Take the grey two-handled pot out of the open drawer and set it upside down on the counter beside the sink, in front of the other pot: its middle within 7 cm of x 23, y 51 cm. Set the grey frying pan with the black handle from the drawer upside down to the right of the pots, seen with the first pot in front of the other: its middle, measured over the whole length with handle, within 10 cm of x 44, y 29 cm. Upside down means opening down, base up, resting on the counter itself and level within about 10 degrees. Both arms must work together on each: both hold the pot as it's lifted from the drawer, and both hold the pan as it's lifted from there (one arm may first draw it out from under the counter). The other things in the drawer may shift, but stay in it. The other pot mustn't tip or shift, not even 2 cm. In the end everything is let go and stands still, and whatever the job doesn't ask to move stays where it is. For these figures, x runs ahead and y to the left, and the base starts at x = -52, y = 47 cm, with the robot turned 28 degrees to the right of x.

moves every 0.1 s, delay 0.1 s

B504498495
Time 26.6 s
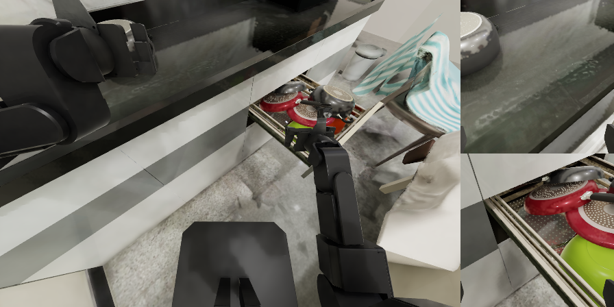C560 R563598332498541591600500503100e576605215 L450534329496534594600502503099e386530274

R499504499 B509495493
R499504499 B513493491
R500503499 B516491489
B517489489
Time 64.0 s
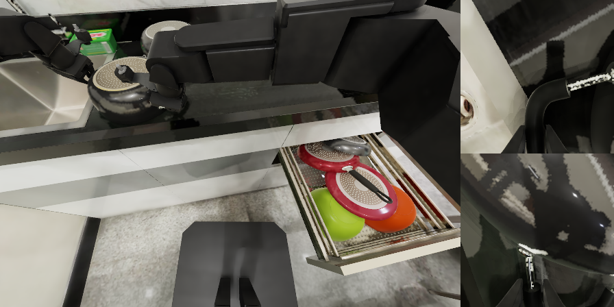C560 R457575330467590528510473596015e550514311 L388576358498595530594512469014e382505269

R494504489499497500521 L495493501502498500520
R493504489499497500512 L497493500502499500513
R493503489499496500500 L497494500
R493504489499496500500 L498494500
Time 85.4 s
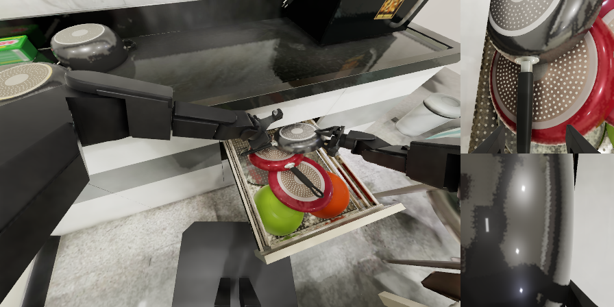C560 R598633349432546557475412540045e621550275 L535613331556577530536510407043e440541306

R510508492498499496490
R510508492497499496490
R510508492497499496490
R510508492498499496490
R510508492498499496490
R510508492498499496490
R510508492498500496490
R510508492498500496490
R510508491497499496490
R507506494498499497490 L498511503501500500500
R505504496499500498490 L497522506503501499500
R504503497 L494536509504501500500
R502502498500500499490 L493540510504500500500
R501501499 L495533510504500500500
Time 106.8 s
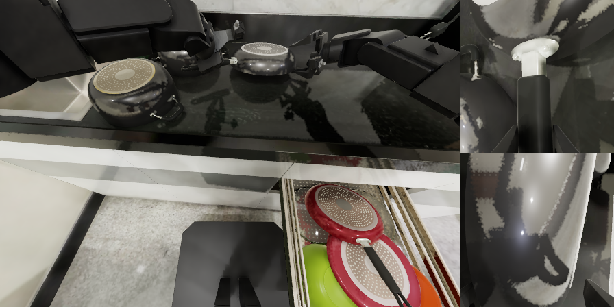C560 R553567381424544548470411534072e618527287 L491564369525572565528559425024e413512299

R501496492500498498500 L506535483502503501490
R507495490 L507535483501502501490
R508493489 L507534483500503501490
R506488490 L507533483500503501505
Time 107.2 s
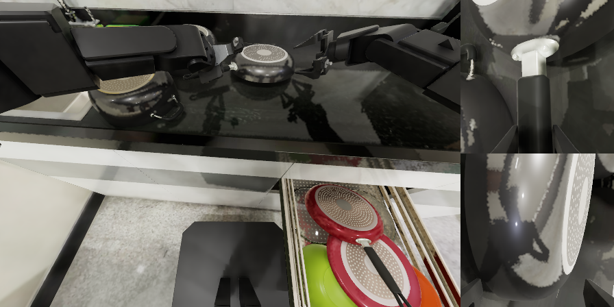C560 R558565378426546549468412534072e621525284 L491569368525565572529566430024e412517299

R504485490 L506532484499502502500
R503482491 L507528484497503502514
R503481491 L506525486496503502500
R501478492 L506521487496502501515
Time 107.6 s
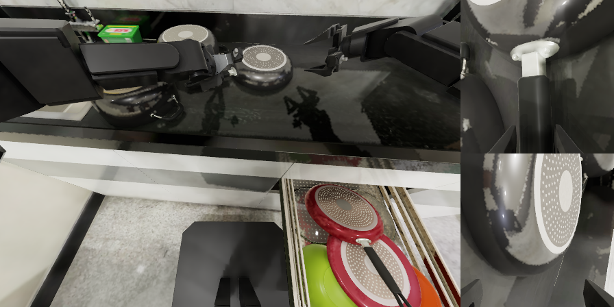C560 R563560374426547548467412535072e625521280 L491573367525564573528567432035e412519299

R499475494 L506518489497502501507
R496476495501498501500 L505511484497502501500
R493479495501498501500 L503504480496502501500
R493481494501498502500e502500497 L501493475497503501500
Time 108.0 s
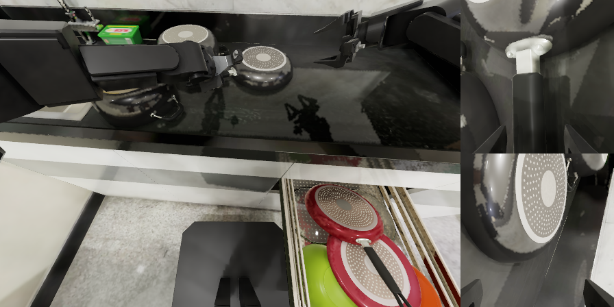C560 R566552372426547548466412535072e628518278 L490573364524565572528567431041e410518298

R493482495501498502500e502500498 L500485474498503501500
R493483494 L503474475499503500500
R494487492 L505472476499503500500
R493488494 L508482480499504500500
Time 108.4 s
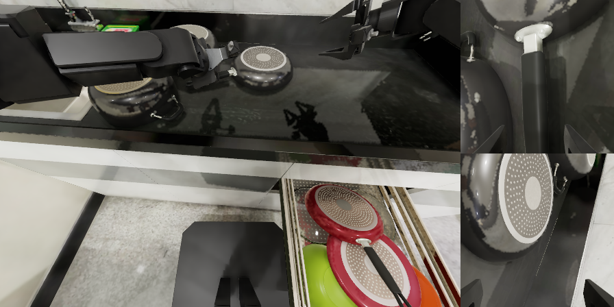C560 R566547370425547548467412535072e630517276 L487562358523566572528566430041e406514295

R492487493 L507482481499504500500
R491488491 L504483480498502500500
R492486491 L504478482
R492489495 L506490486499503500500
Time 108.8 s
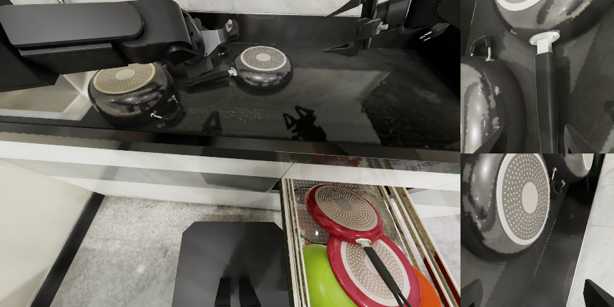C560 R566543368425547548467412535072e631515274 L487553353524565572528566430041e403509292

R492491495 L507495488498503501500
R491493494 L505497487497502501500
R492491495 L505491489
R492492496 L504495490
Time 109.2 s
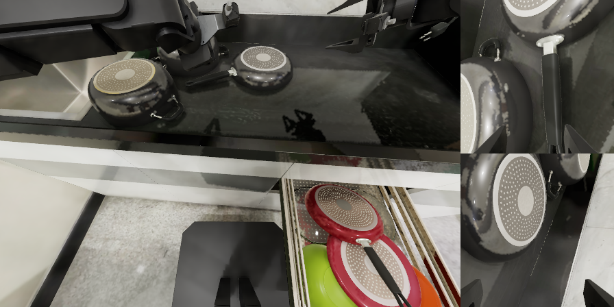C560 R566540366425547548467412534072e632514273 L487546351525565572528566430041e401506291

R492493497 L505499490499503501500
R493494497 L505501490498503501500
R493494497 L505501490498502501500
R493494497 L505500492e501503501
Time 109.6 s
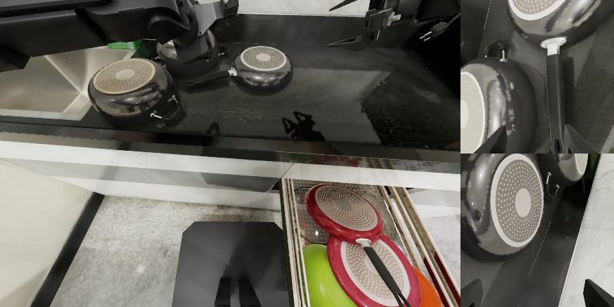C560 R566539365425546548467412534072e632514272 L486544350525565572528566430041e400504290

R493494497 L506501491498502501500
R492495498 L506505492498502500500
R493496498 L505510492497502501500
R493497498 L505510493498502501500
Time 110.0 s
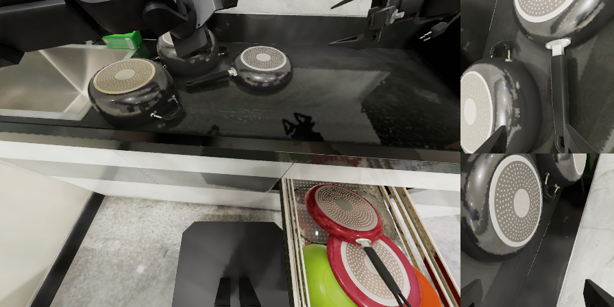C560 R566538365425546548467412534072e633513271 L486541349525565572528566431041e400504289

R493497499 L505510494498502501500
R493497499 L505510494498502501500
R492497499 L505510494498502501500
R492497499 L505510494498502501500
R492497499 L506510494498502501500
R492497499 L505509495498502501500
R493497499 L505507497
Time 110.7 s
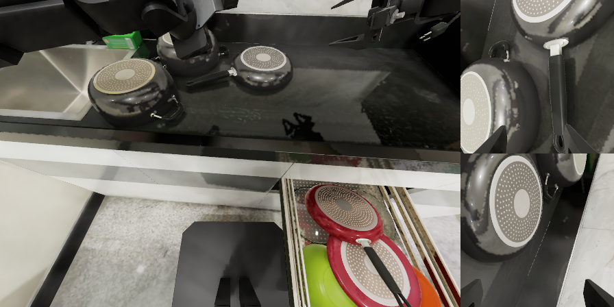C560 R566538364425546548467412534072e633513271 L487541348525565572527566430041e400504289

R493498500 L504506497
R496499500 L504506497
R496499500 L504506497
R496499500 L504506497
R496499500 L504506497
R496499500 L504506497
R496499500 L504505498
R496499500 L503505498
R497499500 L503505498
R497499500 L503505498
R497500500 L503504499
R497500500 L503504499
R497500500 L502503499
R498500500 L503503499
L502503499
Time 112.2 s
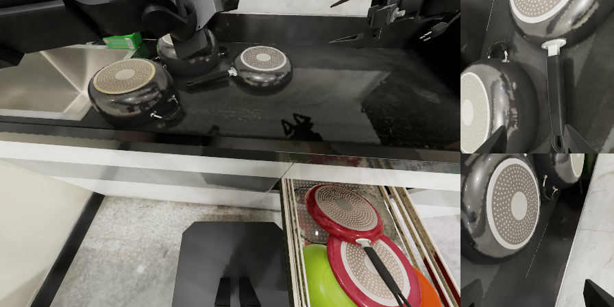C560 R565538364425546547468412534072e633513272 L487541348525565571527566430041e400504289

L502503499
L502503499
L502503499
L502503499
L502503499
L502502499
L502501499
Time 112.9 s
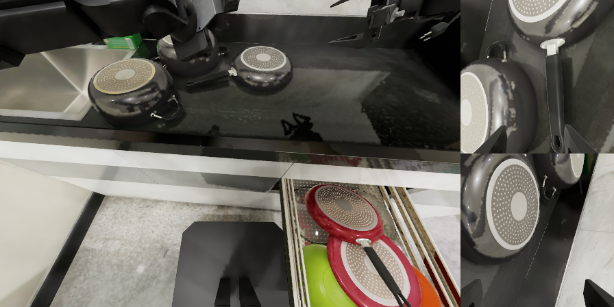C560 R565537364425546547468412534072e632513272 L487542348525566571527566430041e400504289

hold
hold
hold
hold
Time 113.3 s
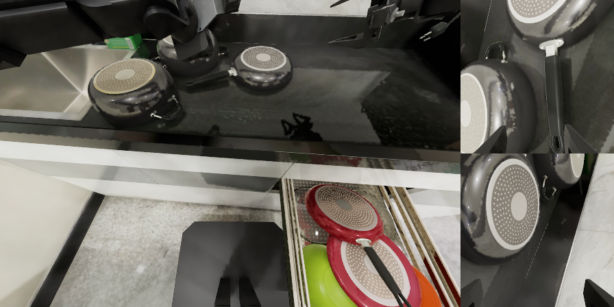C560 R565537364425546547468412534072e632513272 L487542348526566571526566430041e400504290

hold
hold
hold
hold
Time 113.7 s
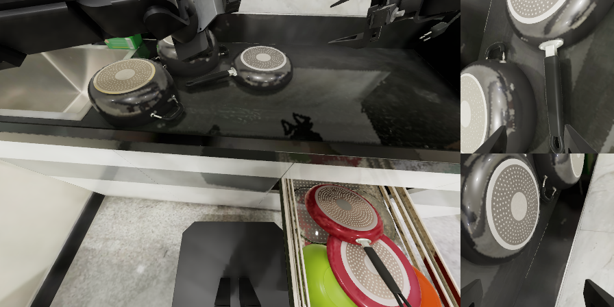C560 R565537364425546547468412534072e632513272 L487542347526566571526566430041e400504290

hold
hold
hold
hold
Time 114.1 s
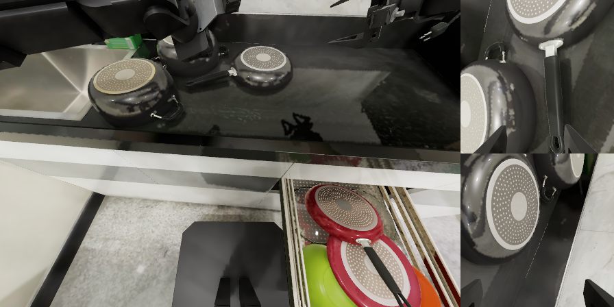C560 R565537364425546547468412534072e632513272 L487542347526566571526566429041e400504290

done
